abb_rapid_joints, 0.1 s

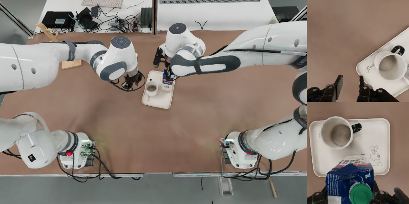R joints 25 16 23 -112 -10 127 -22, 411 -80 199, 0 -1 -100, 97 -23 0, 69. L joints -53 -2 2 -133 0 131 -92, 319 138 219, 0 1 -100, 65 -76 -1, 30. Camera -51 20 934, 35 0 -94, 0 -100 -1
T_ROB_R: MoveAbsJ [24.7,15.7,23.2,-112.3,-9.5,127.1,-22.3], vmax, fine, tool0;
T_ROB_R: g_MoveTo 69.0;
T_ROB_L: MoveAbsJ [-53.1,-2.3,1.8,-132.7,0.2,130.8,-91.6], vmax, fine, tool0;
T_ROB_L: g_MoveTo 30.0;

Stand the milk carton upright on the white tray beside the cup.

T_ROB_R: MoveAbsJ [24.7,16.7,23.2,-112.9,-10.2,128.7,-22.3], vmax, fine, tool0;
T_ROB_R: g_MoveTo 29.9;
T_ROB_L: MoveAbsJ [-53.1,-2.3,1.8,-132.6,0.2,130.8,-91.6], vmax, fine, tool0;
